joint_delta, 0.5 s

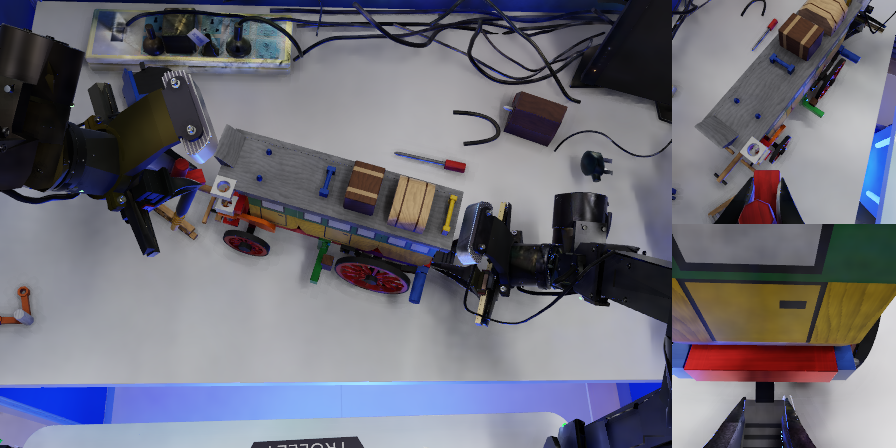R joints -6 94 33 -5 -59 -66, 279 -187 42, 27 83 -49, 95 -31 0, 22. L joints -22 80 86 -64 28 44, 285 111 274, 24 -61 -76, -95 -32 -5, 15. Camera -4 10 856, 38 -7 -92, -4 -100 6

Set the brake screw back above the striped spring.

R500500500500500500478 L554491457673641413485
